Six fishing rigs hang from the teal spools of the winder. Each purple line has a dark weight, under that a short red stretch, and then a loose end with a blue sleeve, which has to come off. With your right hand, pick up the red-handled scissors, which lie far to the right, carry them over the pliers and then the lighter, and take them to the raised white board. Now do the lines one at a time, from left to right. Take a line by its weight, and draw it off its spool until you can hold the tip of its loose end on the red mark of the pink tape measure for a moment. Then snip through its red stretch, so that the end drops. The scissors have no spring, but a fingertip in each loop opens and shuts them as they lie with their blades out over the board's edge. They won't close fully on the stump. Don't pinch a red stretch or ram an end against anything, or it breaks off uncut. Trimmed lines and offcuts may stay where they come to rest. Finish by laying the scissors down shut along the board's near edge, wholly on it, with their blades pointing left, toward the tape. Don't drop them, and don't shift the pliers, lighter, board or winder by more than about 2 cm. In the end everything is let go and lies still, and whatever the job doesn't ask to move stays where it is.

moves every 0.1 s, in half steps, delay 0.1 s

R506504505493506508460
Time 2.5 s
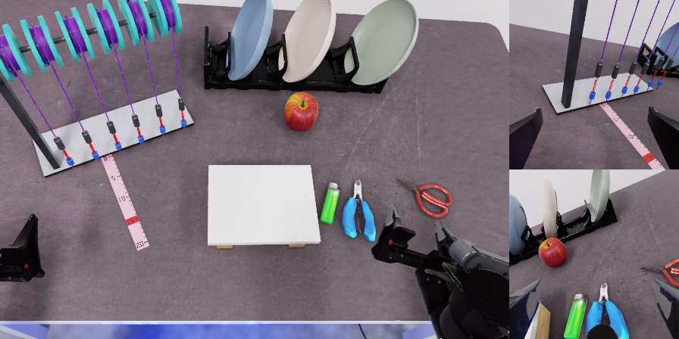C560 R571641319500530596592537489092 L424642316509519598599485494091

R511506509490512515460
R524506518481528531460
R534506524473538543472
R539510528468544549485
R540514527467546551495
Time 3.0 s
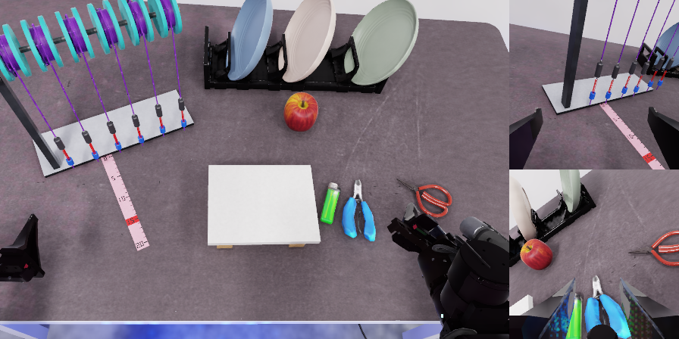C560 R577645325510552585573554458033 L424642316509519598599485494091

R539518526467546551500
R537520524467546551500
R534522524465544552500
R536524526465544552500
R534530524464544551500
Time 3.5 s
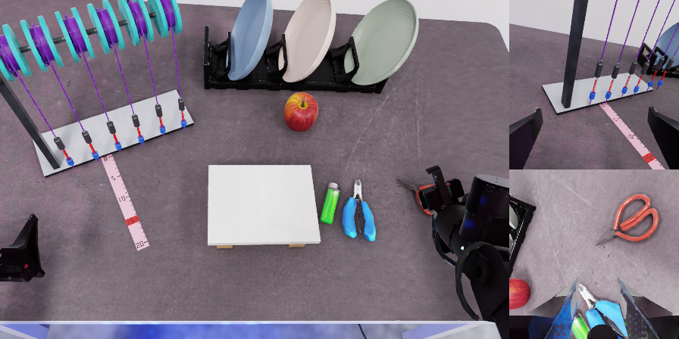C560 R586649332512577563532557425033 L424642316509519598599485494091

R534534524464544551500
R534540524463544552500
R534542524463544552500
R534546524461544551500
R536548523461544551500
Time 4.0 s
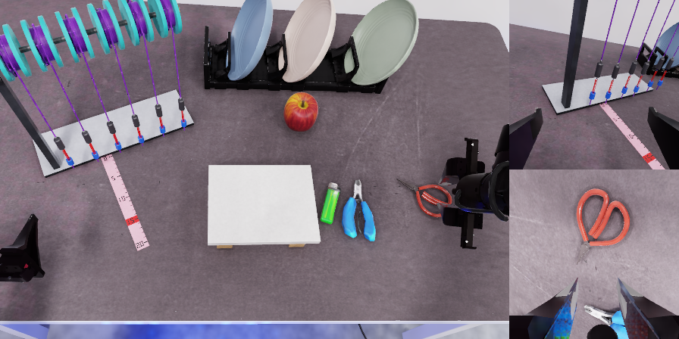C560 R597659342492594534478532408033 L424642316509519598599485494091

R536550523461544551500
R534548522461544551500
R522538514467534541500
R513526503474526530500
R501514496484514518500
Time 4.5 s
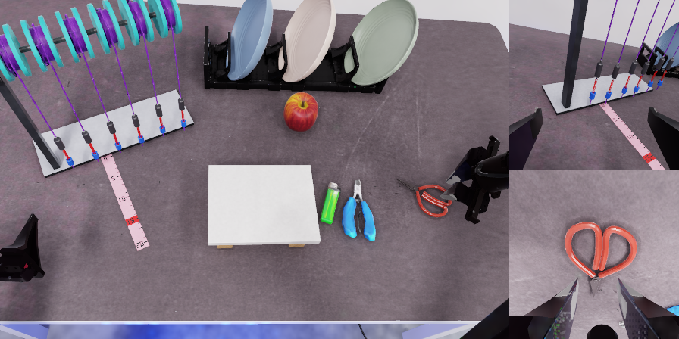C560 R606667348471594518449501414033 L424642316509519598599485494091

R497508492491506508500
R495504490495502503500
R497504492495502503500
R497504492495502503500
R497504492495502503500
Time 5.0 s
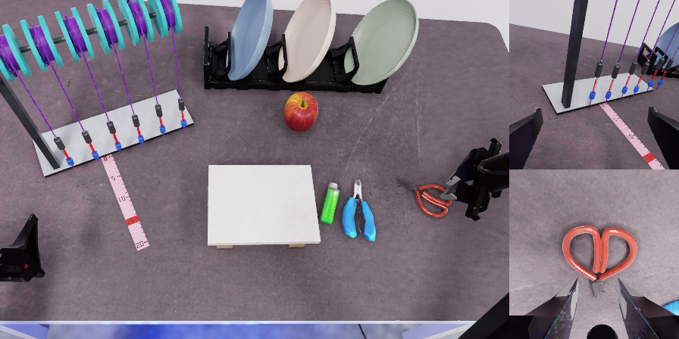C560 R605668348469594517448499415033 L424642316509519598599485494091

R498504493
R500502497
hold
hold
hold
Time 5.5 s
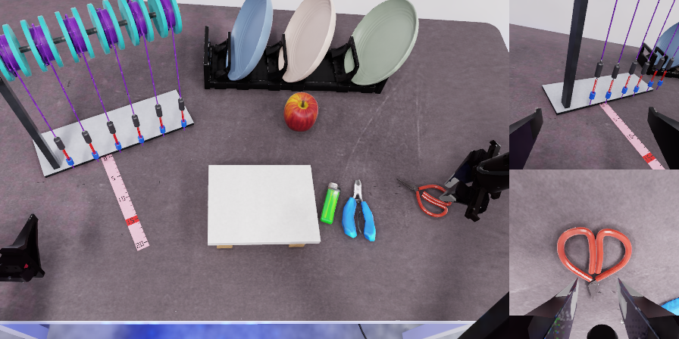C560 R605668347469594516448497415033 L424642316509519598599485494091

hold
R500506500
R500512500
R500514500
R500516500
R499518502
R499516502
R499516502
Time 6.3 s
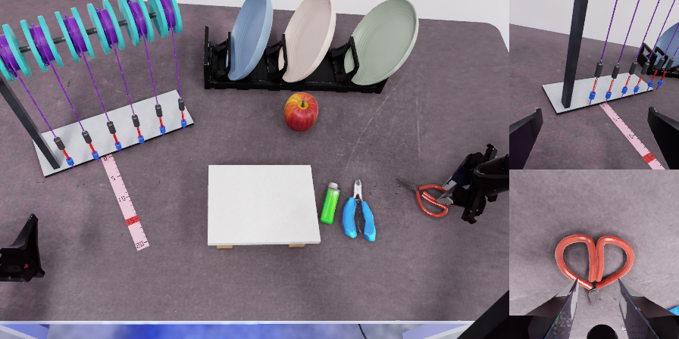C560 R605671347469594516447497415033 L424642316509519598599485494091

R497516500
R497516500
R497516500
R499518502
R499516502
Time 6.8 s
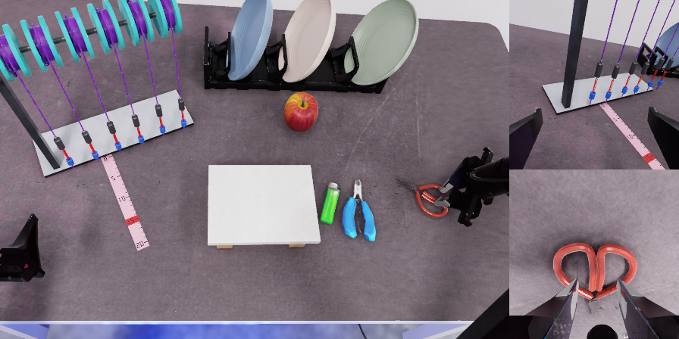C560 R605675347469594516447497415033 L424642316509519598599485494091

R497516500
R497516500
R497516500
R497516500
R497516500
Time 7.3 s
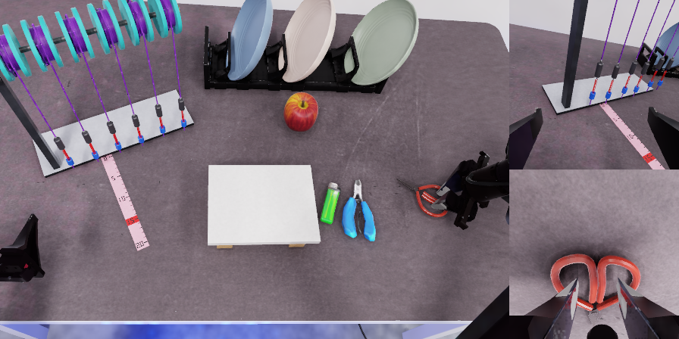C560 R605678347469594516447497415033 L424642316509519598599485494091

R497516500
R497516500
R497518500
R497520497
R500500500500500500500
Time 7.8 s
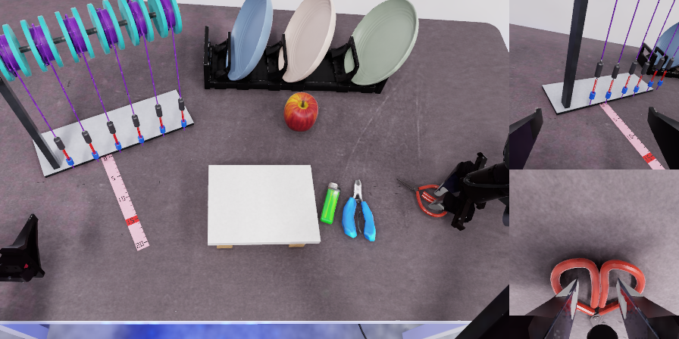C560 R605679348467593518447498415033 L424642316509519598599485494091

R500500500
hold
hold
R500502500500500500468 L500500500500500500460
R500502500500500500468 L500500500500500500460
R500502500500500500482 L500500500500500500460
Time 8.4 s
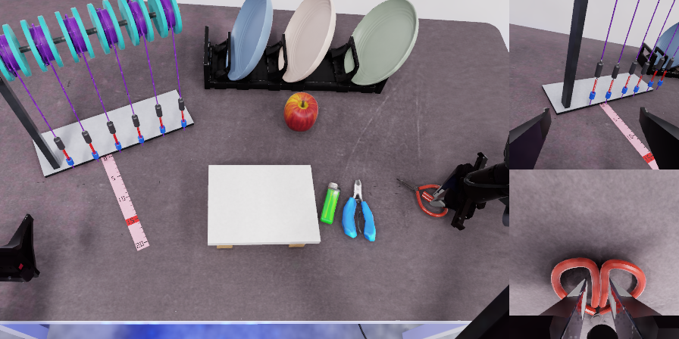C560 R605679348467593518447498415014 L424642316509519598599485494052

R500502500500500500487 L500500500500500500474
R500502500500500500487 L500500500500500500486
R500502500500500500487
hold
hold
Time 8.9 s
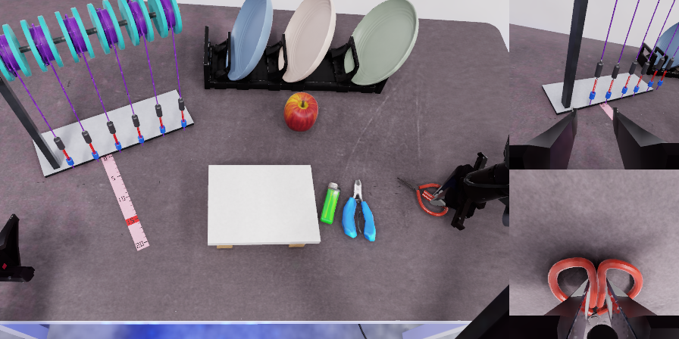C560 R605679348467593518447498415014 L424642316509519598599485494032

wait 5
R500490497
R500480497498500499490
R493460496497498497490
R487438497498496496490
R455436490501490498490
R427448477500486500490
R406458469499482502490
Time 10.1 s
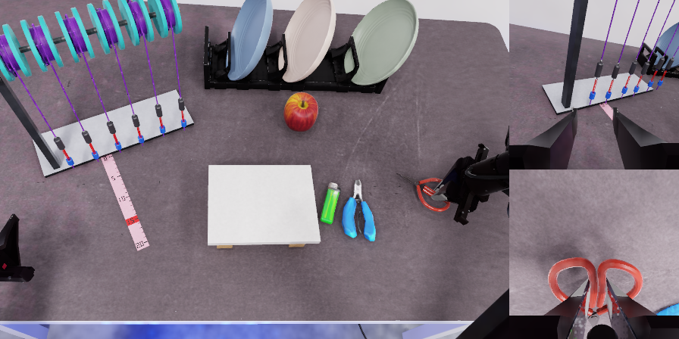C560 R597670346468594514452497412014 L424642316509519598599485494032

R401462467500482500490
R403462469503482500490
R403462469503482500490
R404460480502480501490
R407458491500478500490
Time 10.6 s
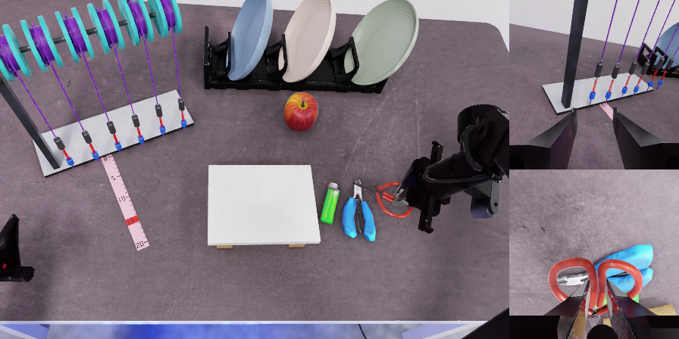C560 R573663339466594508468497405014 L424642316509519598599485494032

R410454512502474501490
R414448532503470500490
R408464518502474501490 L501500508499500502500
R403480493500480500490 L503502515496500505500
R398488478499486502490 L508500533494502510500
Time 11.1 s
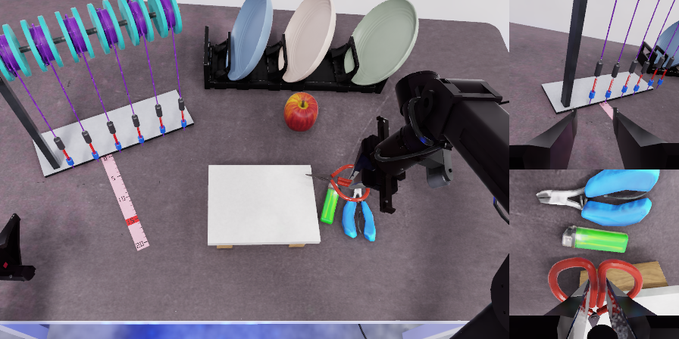C560 R549656341465594500490497401014 L425643317509521597599485494032

R398490478502490501490 L509496548493502515500
R398490480502490501490 L510490556494502516500
R398490478502490501490 L510488559494500516500
R396490479504492501490 L509490560494502516500
R397490482504492501490 L509492560493502518500
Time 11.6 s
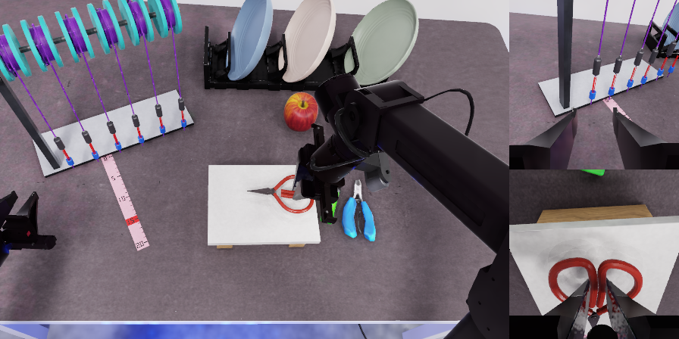C560 R521656333466594495503496400014 L428645330508533594600497493032

R397494488503494503490 L510494559493502518500
R399498492 L511494557491502516500
R422498496 L507494543495502512500
R445494500 L505496531498500509500
R476492506 L503496515
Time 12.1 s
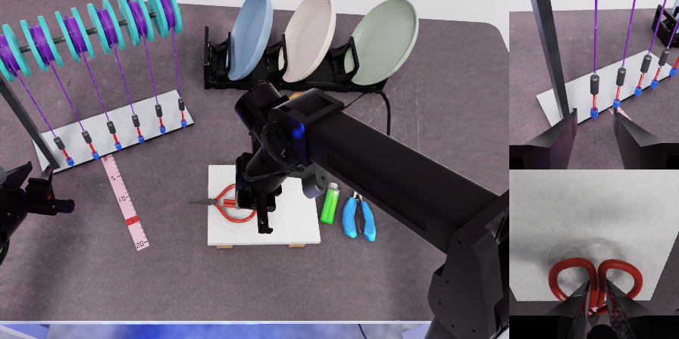C560 R502658331466594495506496400014 L429646340506540591599506491032

R493490505 L501494508
R497488503 L500492506
R497488503 L502492504
R497488503 L502494504
R497488503 L500496503
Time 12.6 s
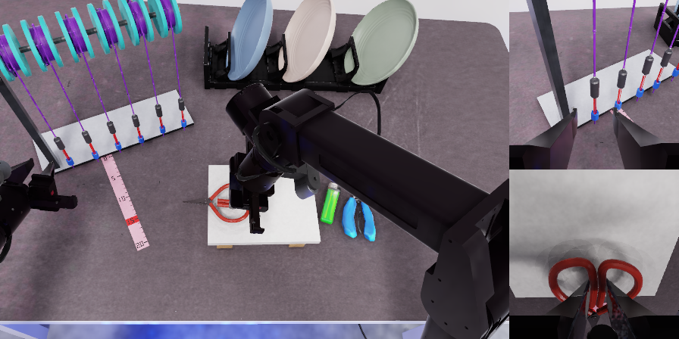C560 R501658331466594495505497400014 L429645340505540592599507491032

R497490503 L500496503
R499492502 L500496503
R500494500
hold
hold
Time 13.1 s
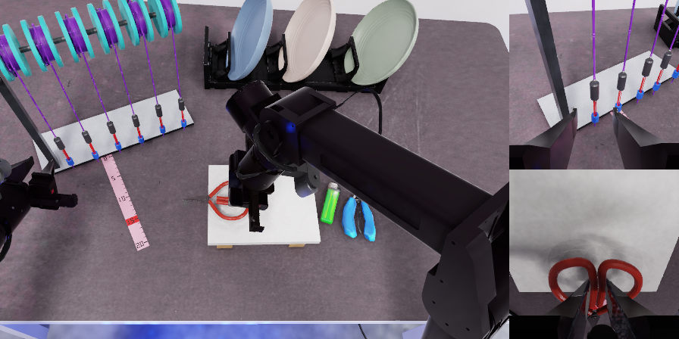C560 R501656331466594496505498400014 L429645341505540592599507491032

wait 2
R497506500
R496512499500498500490
R496514499
R496520499
R496522499
R496522499
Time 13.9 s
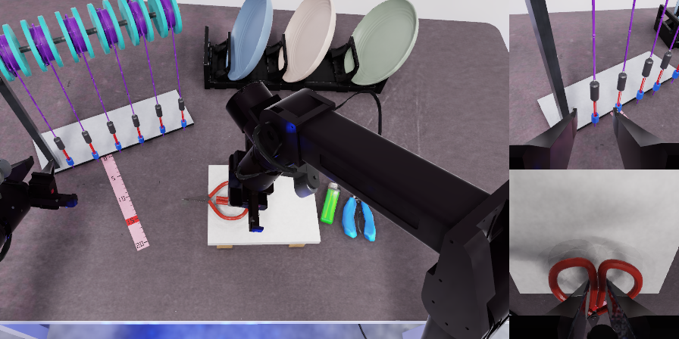C560 R501658332465594496505498400014 L429645341505539592599507491032

R496520499
R495522496
R495518496
R497518497
R498520499
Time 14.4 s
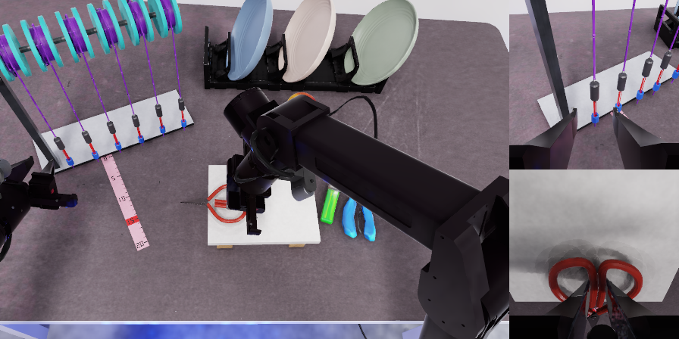C560 R500661332465594496505498400014 L429645341505539592599507491032

R500522497
R500522497
R500500500
R500500500500500500490
hold
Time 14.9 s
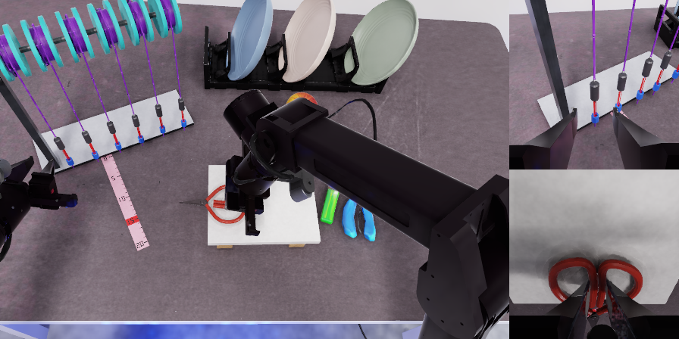C560 R500661332464593496505498400014 L429645341505539592599507491032

R498504499
R498504499
R500504500
R500502500500500500540 L501508511
R501500498500500500540 L502514523
R501500498500500500540 L503522545
R501500498500500500540 L503526561
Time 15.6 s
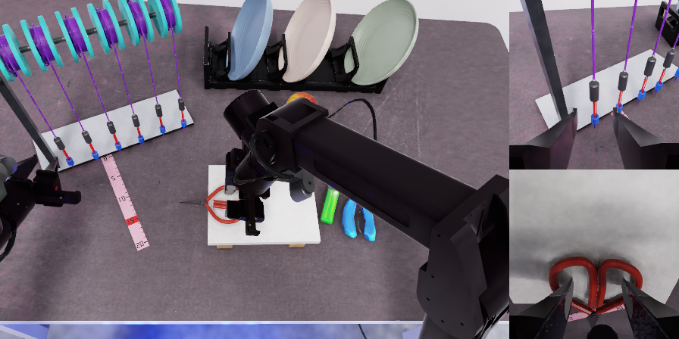C560 R500661332464593497505499400062 L430649347504541591599507492032

R500500500500500500537 L504524559
R501502498498500499523 L504518554
R503504497498500499508 L504510538
R503504497 L503508524
R503504497 L501504511
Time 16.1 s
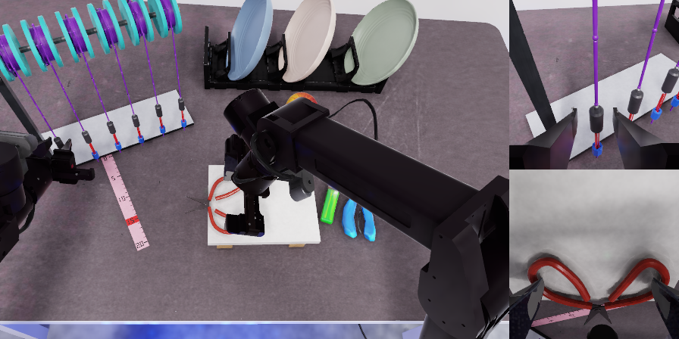C560 R499661332463593497505499400091 L430653356504540592599508492032

R503502497 L502500504
R501502498
R501502498
R501502498
hold
hold
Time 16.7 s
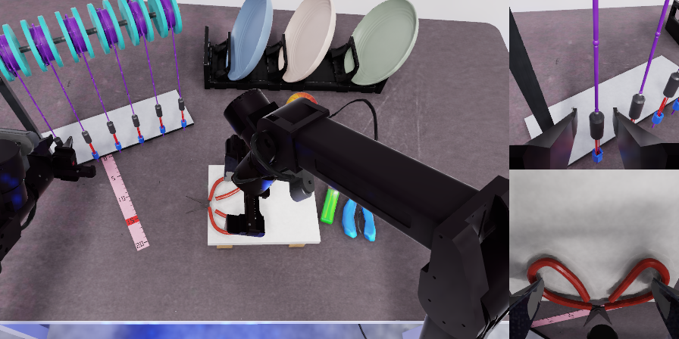C560 R500661332464593497505499400091 L430653357504540592599507492032

hold
hold
L500502500500500500468
L498502499500498500468
L498500499500498500483
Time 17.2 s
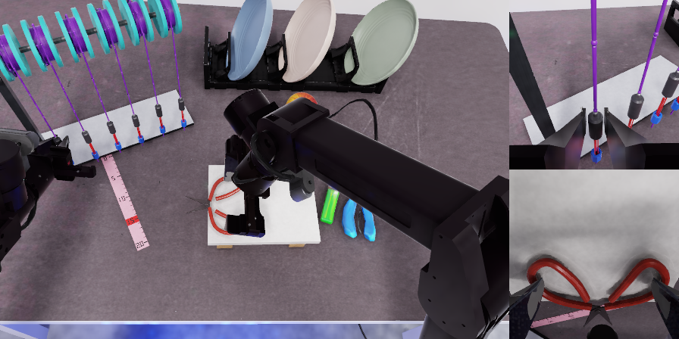C560 R500661332464593497505499400091 L431653357505539592599507492010

L498502499500500500490
L500502500498500499490
L498502499498498499490
hold
hold
L499502486
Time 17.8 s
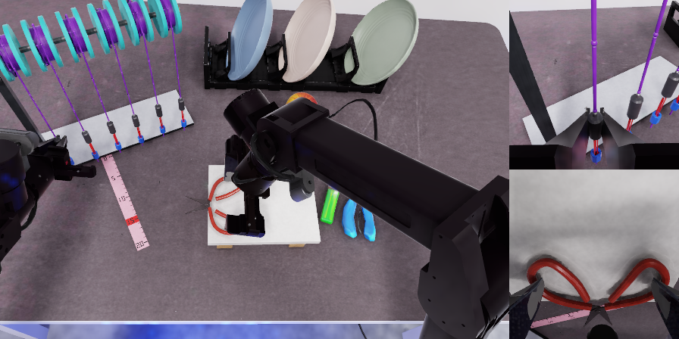C560 R500661332464593497505499400091 L430653356505540592599507492010

L498502472
L519504453500510500490
L540506442500520500490
L570512444499536502490
L591518449497546503490
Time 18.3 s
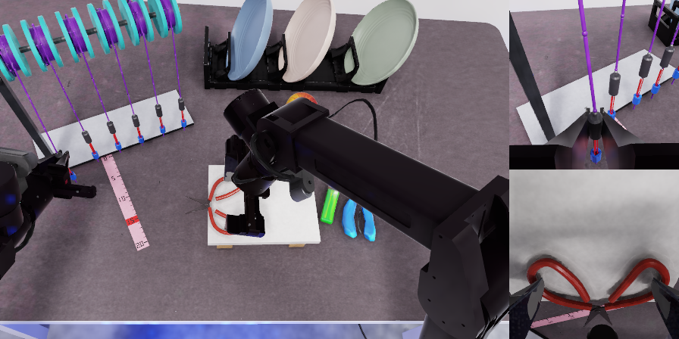C560 R500661332464593497505499400091 L437653347515538591598506482010

L601520450497552503490
L601516450499552502490
L586516458500544500490
L574520463500538500490
L542518478499522502490
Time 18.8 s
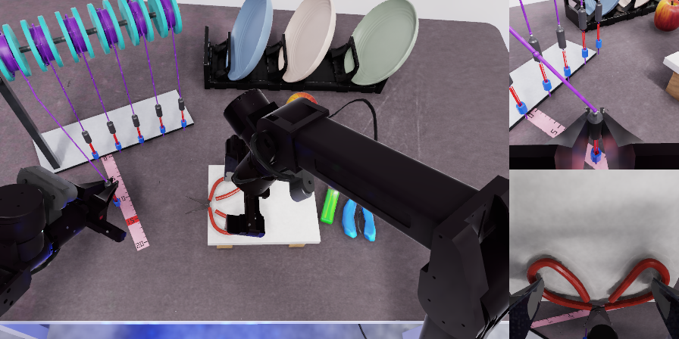C560 R500661332464593497505499400091 L460657336547539579585507447010

L520514489500512500490
L505508494
L504504495
hold
hold
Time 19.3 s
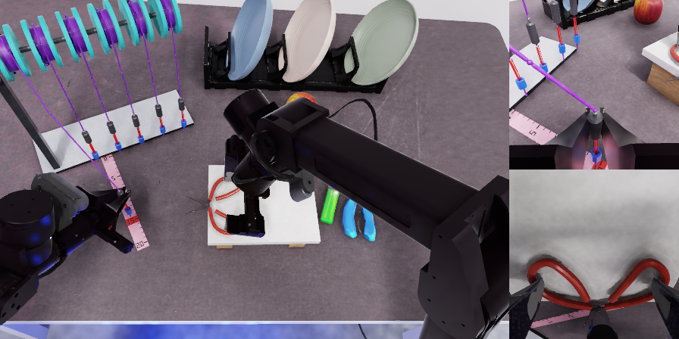C560 R500661332464593497505499400091 L462658335549539578583506445010

hold
L504504495
L507506492
L507510492
L501510496
L498510499
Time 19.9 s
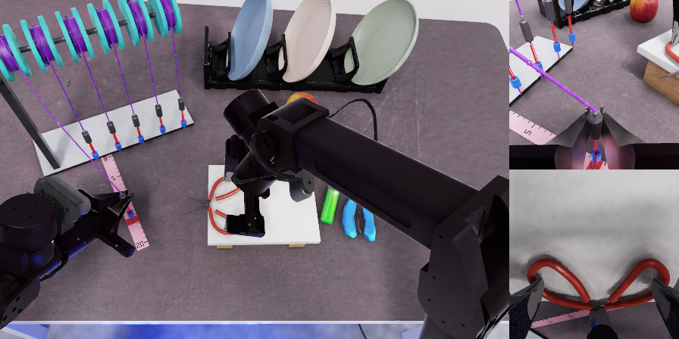C560 R500661332464593497505499400091 L462660334550539577582507444010

L500510500
L500510500
L500510500
L500510500
L500510500
